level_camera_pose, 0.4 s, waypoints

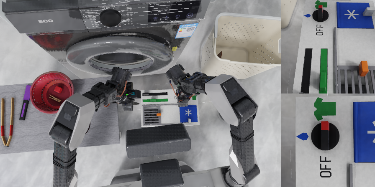R 178 990 163, 1 100 0, 3 0 -100, 37. L -18 949 143, 50 86 2, 3 0 -100, 34. Camera 1400, 0 99 17, 100 0 0
R544747291501600500503500400037 L496737286550586502503500400034

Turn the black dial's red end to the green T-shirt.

done
